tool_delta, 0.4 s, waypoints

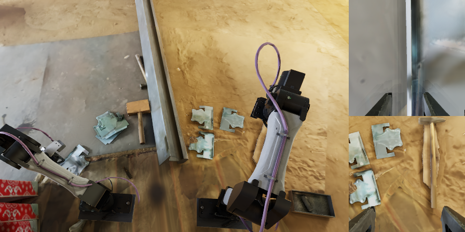R 321 623 392, 21 88 43, 90 -1 -43, 55. L -570 1007 373, 30 90 30, 81 -7 -59, 24. Camera 1023, 0 85 53, 100 0 0

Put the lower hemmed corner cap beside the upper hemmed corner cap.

R500500500500500500501 L493501512498502497499
